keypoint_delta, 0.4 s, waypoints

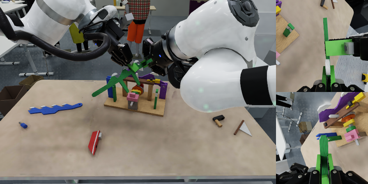R 33 255 508, -40 62 67, 53 76 -39, 13. L -9 267 489, 70 68 -21, 40 -62 -67, 7. Camera 557, 1 61 80, 100 -2 0

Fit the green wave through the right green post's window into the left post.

R500500500494491505506509496 L500500500497503504502496496
